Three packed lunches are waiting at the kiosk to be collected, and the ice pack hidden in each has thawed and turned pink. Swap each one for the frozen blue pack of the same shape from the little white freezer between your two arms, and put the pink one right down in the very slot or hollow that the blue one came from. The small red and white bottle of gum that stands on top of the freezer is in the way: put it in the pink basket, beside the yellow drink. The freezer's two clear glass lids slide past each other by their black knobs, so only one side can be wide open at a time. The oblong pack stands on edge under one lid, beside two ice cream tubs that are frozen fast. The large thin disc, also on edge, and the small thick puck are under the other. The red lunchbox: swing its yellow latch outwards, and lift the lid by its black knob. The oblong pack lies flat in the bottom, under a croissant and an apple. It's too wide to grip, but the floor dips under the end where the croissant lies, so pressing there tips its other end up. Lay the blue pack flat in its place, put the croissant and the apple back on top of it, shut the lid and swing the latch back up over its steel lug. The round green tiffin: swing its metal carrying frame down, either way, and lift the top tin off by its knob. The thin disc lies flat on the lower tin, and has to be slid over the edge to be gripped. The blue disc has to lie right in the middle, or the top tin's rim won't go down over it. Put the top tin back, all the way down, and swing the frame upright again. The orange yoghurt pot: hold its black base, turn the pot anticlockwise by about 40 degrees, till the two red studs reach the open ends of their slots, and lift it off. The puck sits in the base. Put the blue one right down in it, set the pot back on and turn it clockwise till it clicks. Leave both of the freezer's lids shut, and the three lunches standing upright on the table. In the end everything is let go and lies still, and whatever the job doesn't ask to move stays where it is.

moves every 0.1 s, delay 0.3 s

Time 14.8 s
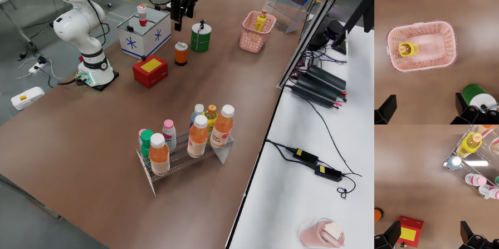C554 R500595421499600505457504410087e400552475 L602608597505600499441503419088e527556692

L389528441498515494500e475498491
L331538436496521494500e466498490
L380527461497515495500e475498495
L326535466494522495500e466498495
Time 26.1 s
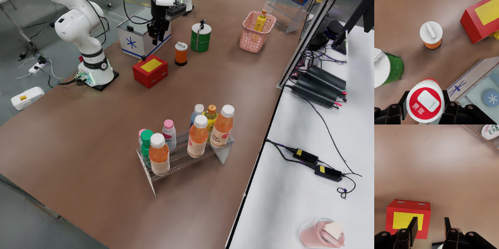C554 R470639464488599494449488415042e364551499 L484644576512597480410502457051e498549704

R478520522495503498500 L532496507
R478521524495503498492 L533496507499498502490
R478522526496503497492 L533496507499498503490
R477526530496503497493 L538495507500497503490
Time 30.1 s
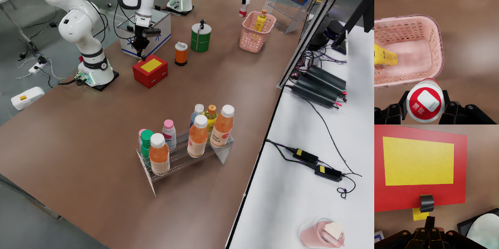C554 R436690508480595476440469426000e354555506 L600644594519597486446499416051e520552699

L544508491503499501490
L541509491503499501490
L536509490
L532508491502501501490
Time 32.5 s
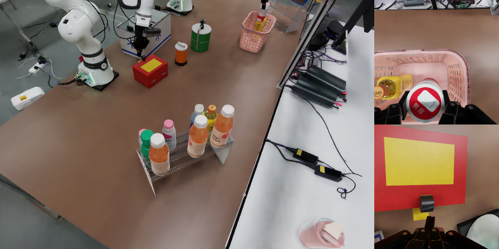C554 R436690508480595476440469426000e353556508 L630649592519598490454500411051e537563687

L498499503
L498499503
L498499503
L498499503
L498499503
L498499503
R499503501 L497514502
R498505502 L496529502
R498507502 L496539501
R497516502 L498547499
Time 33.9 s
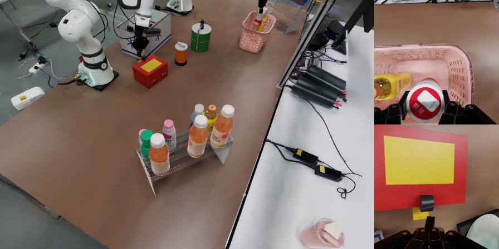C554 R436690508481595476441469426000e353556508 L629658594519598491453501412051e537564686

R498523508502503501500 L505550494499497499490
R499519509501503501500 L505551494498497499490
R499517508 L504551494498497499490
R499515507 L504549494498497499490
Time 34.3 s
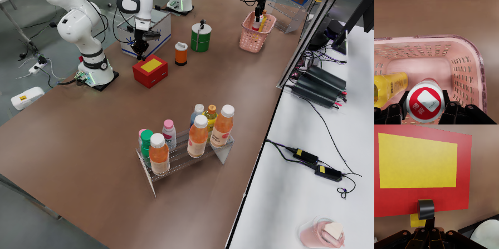C554 R436696507482595475441469425000e356555509 L628674594518598491452501412051e541567683

R500514507 L503549495499497499490
R500514507 L504548494499497499490
R500515507 L504539494499497499490
R500515506 L504531494498497499490
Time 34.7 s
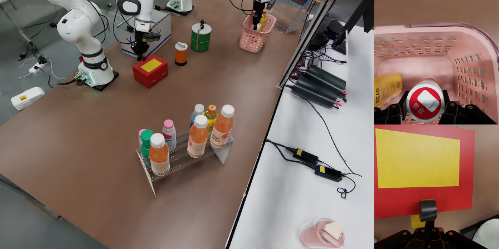C554 R435697507481595475440469426000e359555509 L628687594518598491452501412051e544571680

R499516506 L504519494498497499490
R499516506 L504510494498496498490
R498516506e524494498 L504506494498496498490
R498516506e524495498 L504504494498497498490
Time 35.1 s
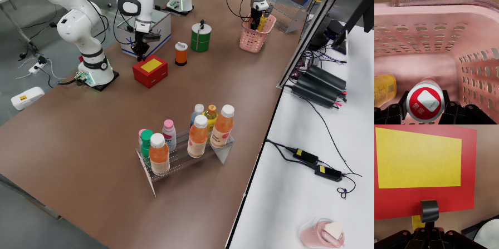C554 R435698508481595475440469426000e360554510 L628696594518598491452501412051e546575678

R498514507 L503505494499497499515
R497513509 L502505495499497499515
R497513510 L502505495499497499515
R496513511 L502505496499498499508
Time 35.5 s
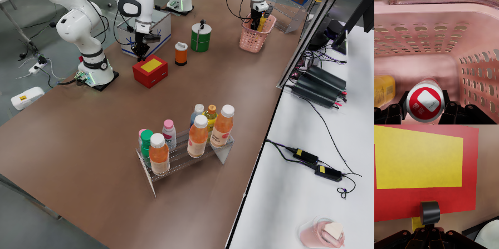C554 R435699507481595474440468426000e361554510 L629697594518598491452501412051e547575677

R496513511 L502495497
R495513511 L502484499
R493513513 L502468499
R491514514503501501500 L500455501
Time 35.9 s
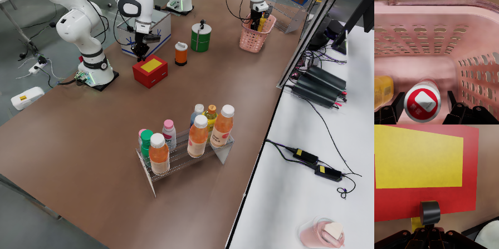C554 R435700507481595474441468426000e361554511 L629698593520598490455500411066e547575677

R490514516503501501500 L497445504
R490514515 L494452505
R489515516503502501500 L492452505
R488516516504503503500 L490453505501501503500
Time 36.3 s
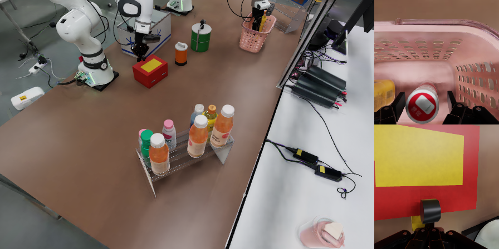C554 R434700508481595474441468426000e362554511 L631690591521597490455500411066e546574678

R488516517505503504500 L489451504501501504500
R486519518507504505500 L480458502502501506500
R485521520508504507500 L471466501502501509500
R486520519508503507500 L457479499504501513500
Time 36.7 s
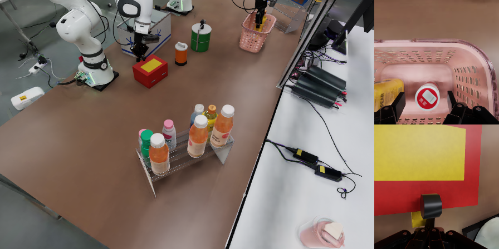C554 R433701509480595475441468426000e362554511 L632678592522597490456501410066e543570681

R488519516507503506500 L448488497504500516500
R492517514506502504500 L442493495505500518500
R495515511505502503500 L453494496504500515500
R497514509504502502500 L453493496504500515494
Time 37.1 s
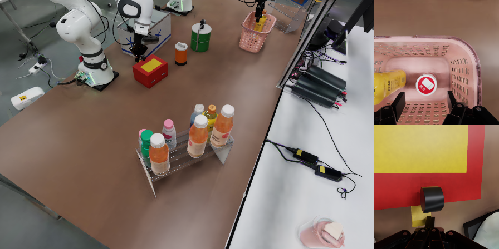C554 R430702511476594478440467427000e364553510 L624670592515599495457502410066e540567682

R498512508504502501500e523496495 L452493495504499516494
R499512507504502501500e521496496 L446493494504499517495
R500511507503501501500 L456493493503499514500
R499495504503501502500 L455494492503499515500
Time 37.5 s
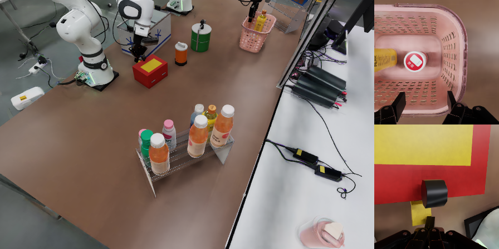C554 R429703512474594479441467426000e367553509 L611670591502600501457502410060e538567682

R500479501502500502500 L452495492504499516500
R504462498 L447496491505499518500
R505461497 L456496491503499515500
R509453495502498498514 L455496489503499516494
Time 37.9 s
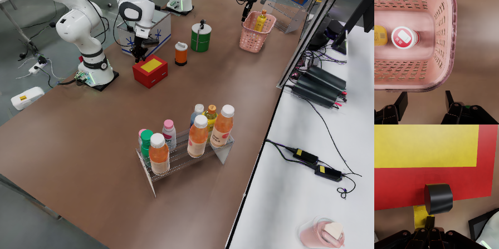C554 R430705513473595483439470427000e369552508 L599669591490599506459501409060e538567680

R509448493504497496511 L452495490503499517494
R510443492506498496510 L447494490504499518495
R507452494505498496500 L456494490503500515500
R508459494508498496516 L455494489503500516492
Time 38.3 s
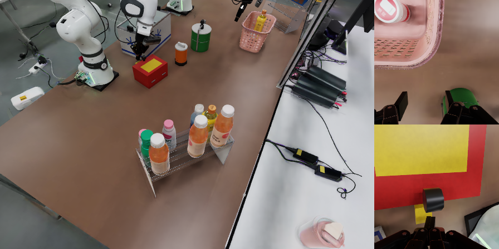C554 R433696511471595487438471427013e363553508 L587669590478597511461501408054e538568679

R509466494510498496516 L451493489503499517492
R511468493513498496514 L446493489504499519493
R507473496511499497500 L456493490503500516500
R509481495512499497519 L455492490503500516500
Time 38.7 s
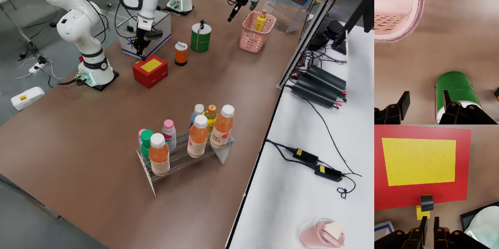C554 R437686508474596493437478425019e355556508 L576669589468594515462502408050e538570677

R511489494513499497519 L452491490503499517500
R514494492514499497517 L448490490504499518500
R513497494512499497500 L456490490503499516500
R508499498509499498500 L460490490502500515500
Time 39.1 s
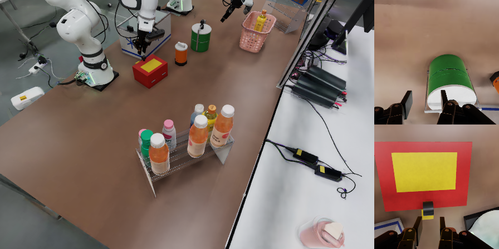C554 R442682505477597506436490423041e354555506 L563669587455587520463502407046e539573674

R503499504505498500500 L464489491501500514500
R500498507503498500500e501501504 L467488492501500513500
R499497508502498500500e497502506 L470488493501500512500
R500496507502497500500 L473487493500500511500
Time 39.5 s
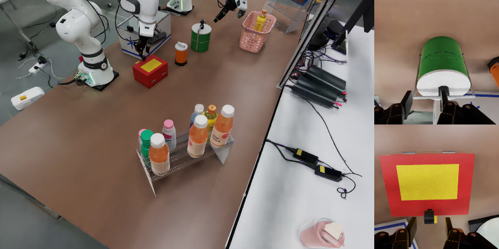C554 R445682502480597514435498424045e356554505 L553669586447581523464503407046e540575672

R499495506501497500500 L476487493500500510500
R499495505 L478487493499500510500
R499495504 L480487493499500509500
R499495503 L480487493499500509500
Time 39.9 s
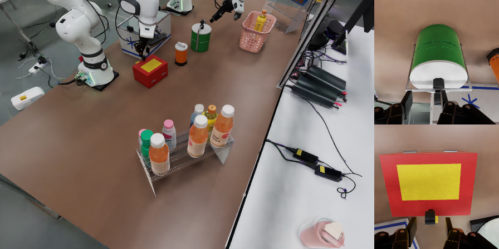C554 R446683502480597516436500423045e357554506 L546670585441577525465503406046e540576670

R499496501 L480487494500500509500
R499496500 L482487494499500509500
R498498499 L485488494499501508500
R498498499 L488488494498501507500
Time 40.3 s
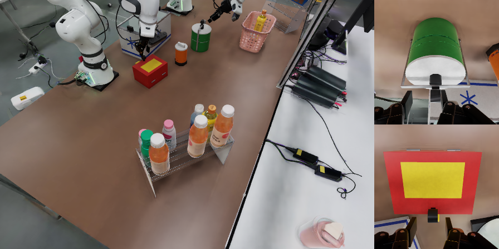C554 R446682504479596516437500422045e357554506 L543669585438575525466503406046e540577670

R499499498 L489487494498501506500
R499499498 L490487495498500506500
L490486495498500506500
L492489496498501505500
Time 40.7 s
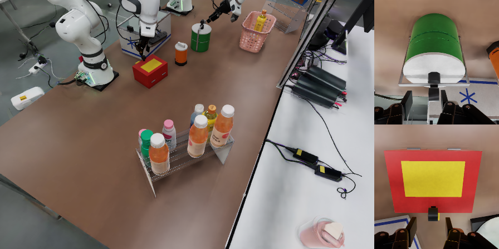C554 R446681504479596517437500422045e357554506 L542670585437573526465504406046e540578669

L496493498498501504500
R498501499 L499497499
R498502499
R498502499
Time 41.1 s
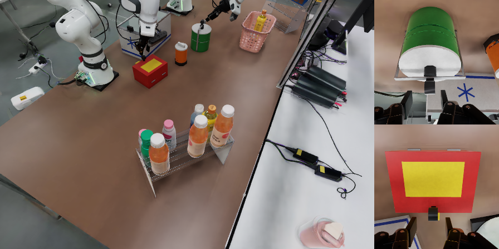C554 R446681504480597516437500422045e357554506 L539666583435571525465501406046e541578669

R499501500
hold
hold
hold
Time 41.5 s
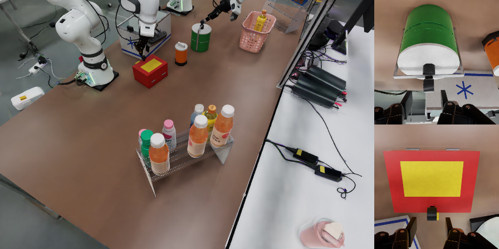C554 R445681503479596516437500422045e356555507 L540666583433570525466500406046e541578669

hold
hold
R498514503 L496504501
R496525505 L493507502
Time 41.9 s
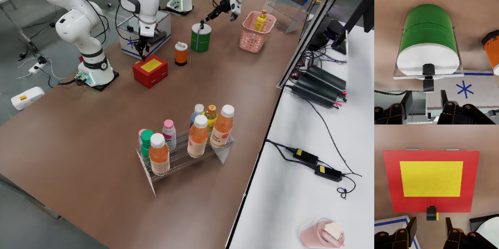C554 R445681503479597516437500422045e356555507 L539666583433570525465499406046e541578669

R495531505 L491509502
R496528505 L487514504
R499521506 L485518505
R502515507 L484519506
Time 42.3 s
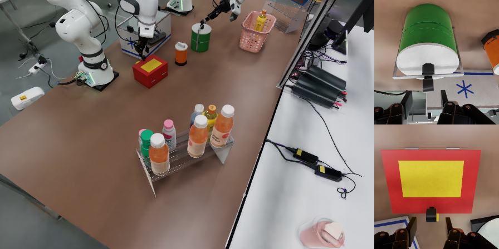C554 R444684503481597516437500423045e356555507 L539666583433570525464499407046e541578669

R503512508 L486517507
R503511509 L488514507
R503511508 L490511507
R503511508 L490509507
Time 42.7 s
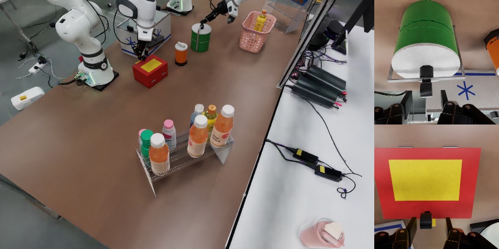C554 R443688503481597515437499423045e357554507 L536670584433569526464499407046e541578669

R502511508 L490508507
R502511508 L490508507
R502510508 L492506507500499497500
R503510508e518495496 L494503507500499497500
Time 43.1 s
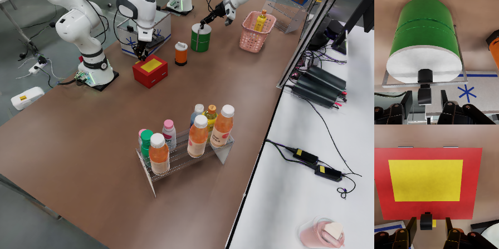C554 R443689503481597515437500423045e358554507 L533674584432569526464499407046e541578669

R503509508e518495496 L496501506499499497500
R503509507 L497500506499499497500
R502508504 L498500506499499497500
R502506504 L497499507
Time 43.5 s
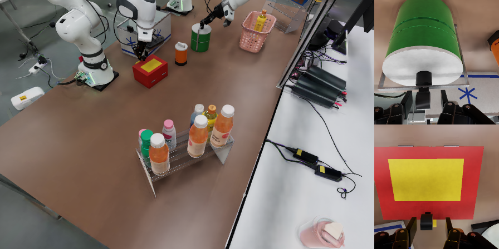C554 R443689504481597515437500422045e359554507 L532675585432569526464500407046e540578669

R501504503 L497500507
R502501503 L498501506
R502499501 L500502503
R502498500 L501503501
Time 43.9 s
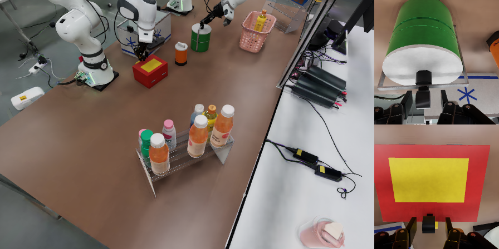C554 R443691505481597515437500422045e361553506 L531675585433570525465499406046e539576670

R500498499 L502502499
R499498499 L501502498
R498498499 L500501497
R498499499 L500501497
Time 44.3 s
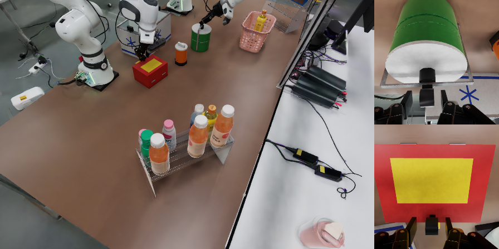C554 R444691505480596517437500422045e364552505 L531675587434571525465500406046e538575671

R498499499 L500501497
R498499499 L501501497
R498499499 L501500498
R498499499 L501500498
R498499499 L501500498
R498499499500500500460 L501500498500500500460
R498499499500500500460 L501500498500500500460
R498498499500500500460 L501501498500500500460
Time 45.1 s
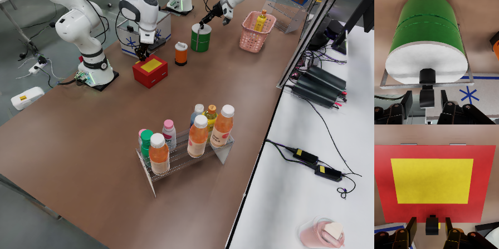C554 R444691505480596517437500422045e364552505 L531675587434571525465500406046e538575671

R499498499499500499472 L501501498500500500473
R499498499499500499480 L501501499501500500480
R499498499499500499480 L501501500501500500480
R499498499499500499480 L501501500501500500480
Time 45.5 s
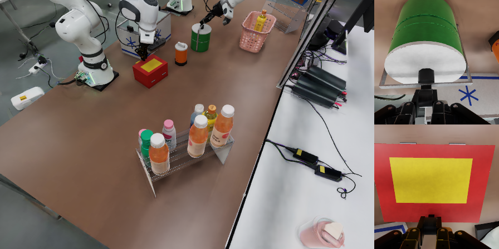C554 R444691505479596517437500422019e364552505 L531675586434571524465499406021e538575671

hold
hold
hold
hold
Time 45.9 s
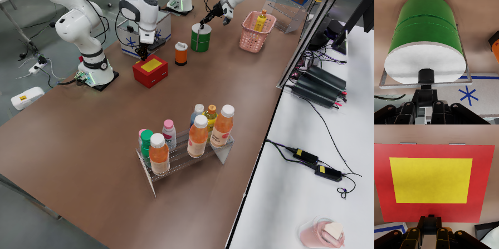C554 R443691505479596517437500422019e363553506 L531675586434571525465500406021e538575670

R501495498503500504490 L493503501497499493490
R502491496506499508490 L486505502494499486490
R506487494509499511490 L478507505492499480490
R511485491510500513490 L470509509490499475490
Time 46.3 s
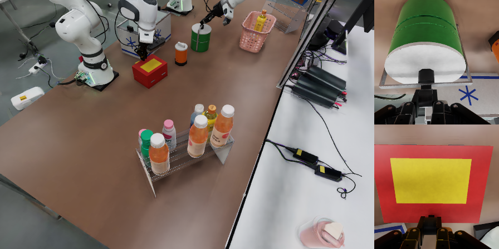C554 R443691505480597516437500422019e362553506 L531675586434571525465500406021e537574671

R517485488511500514490 L466511513490499474490
R521488488512500516490 L465514516489499474490
R522491487513499517490 L467517517489499475490
R523494487513499517490 L469518518489499475490
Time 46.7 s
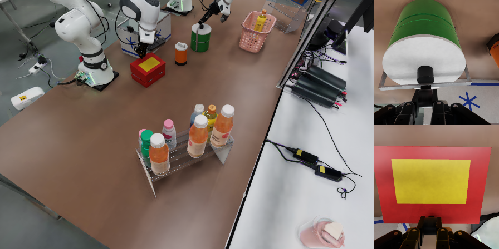C554 R442686504472593522437500422019e365552505 L526675586446582521465500407021e530567676

R524495486513499517490 L470521517489499476490
R524496486513500517490 L472522517489499476490
R524496485513500517490 L474524517489499476490
R524497483513500517490 L476525517489500476490
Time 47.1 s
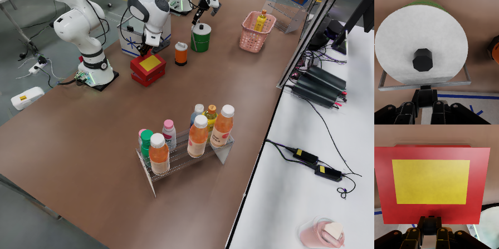C554 R445682502463588530437500422019e375550501 L518677589464592514465501406021e520559683

R524499482513500517490 L479526517490500477490
R525500480513500517490 L481527517490500478490
R525502480513500517490 L484528517491501481490
R525503479512500517490 L485528517491501483490
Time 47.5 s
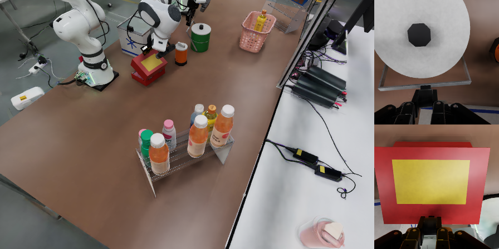C554 R449677500451577540437500422019e390550491 L507683592489599505466501406021e510554689

R525505478512500517490 L488529517493501487490
R525507478512500517490 L489529516494501491490
R525508477512500517490 L489530514497501495490
R525510476511500517490 L489533514
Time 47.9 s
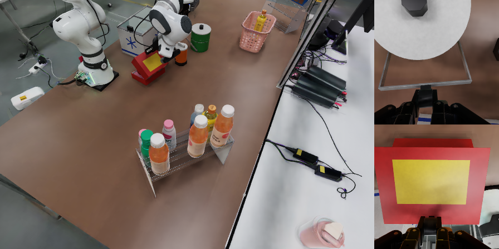C554 R453674497441566548438501422019e402553481 L501691595508600498466501406021e507554690

R525512476511501518490 L490535514
R525514475511501518490 L491537514
R524515475511501518490 L494539514
R523517474511500518490 L496539514
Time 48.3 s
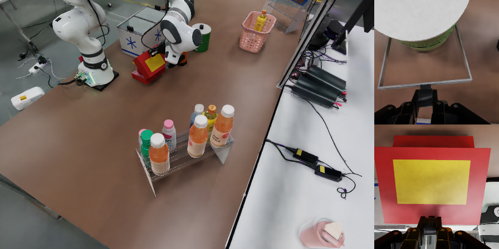C554 R457672495435554553438502422019e413557473 L497697596512599495465500406021e506555687

R522519474510500518490 L501529513
R520520475510500518490 L504519511
R520522475509500517490 L507510510
R519524475508500516490 L509504509
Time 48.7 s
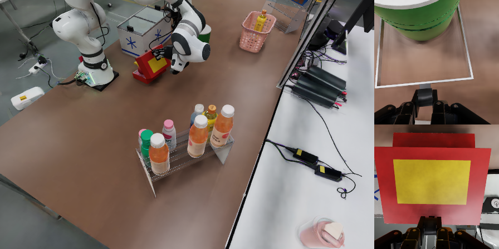C554 R462671492429540558437503422019e424566465 L492706597512599495464500407021e507558681

R518526475506500514490 L509502509500500499525
R517527475505500512490 L509502509500500499525
R516528475503499510490 L509502509500499499525
R515528475502499509490 L505501508500499500515
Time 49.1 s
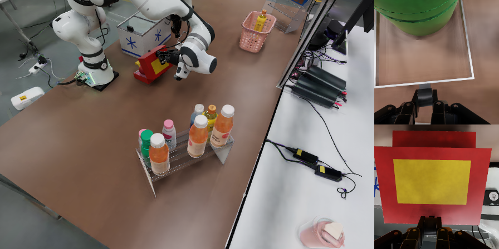C554 R468671488426527561437503422019e432576458 L492709598510599495464499407021e507559678

R514530475501499508490 L498489506
R513531475500499507490 L495477504
R512532476499499506490 L499462500499504500500
R510533477499499506490 L505449499500507500500
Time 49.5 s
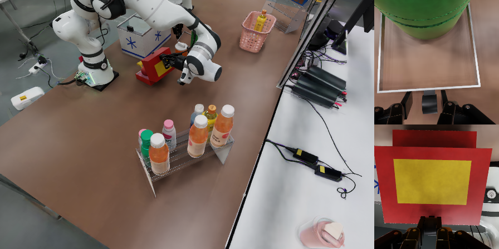C554 R473672484425521563437504423019e438584454 L495711600512599496465501406046e508559678

R507532480498499506490 L507451501500508500500
R505533482498499507490 L514451501500511499508
R504533483498499507490 L518453501500514499508
R503533483499498507490 L521454500501517500507
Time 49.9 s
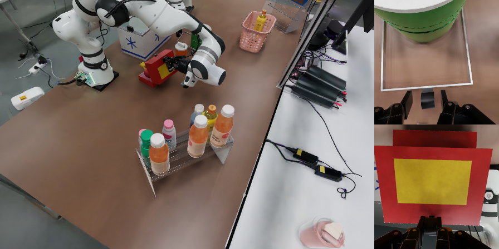C554 R478674480425520563436505423019e441590452 L496702598511599495462499407046e507556684

R502533484499498507490 L516462501501514500500
R502534483499498506490 L518463500501516500500
R502535483498499506490 L518463499501518501500
R503535482498499506490 L520462497501519501500
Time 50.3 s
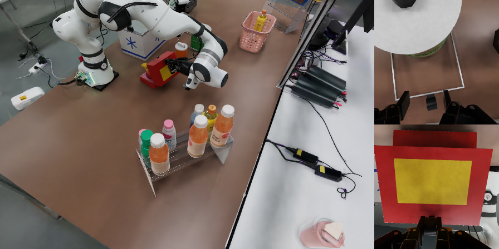C554 R480675479425520563436504423019e442593451 L502692596512599493452499412054e506553691

R504537482498499506490 L526463493501521501500
R505538481498499506490 L530464490501523500500
R504538483498499506490 L524471491501520501500
R500536485498499506490 L523476490501520501500
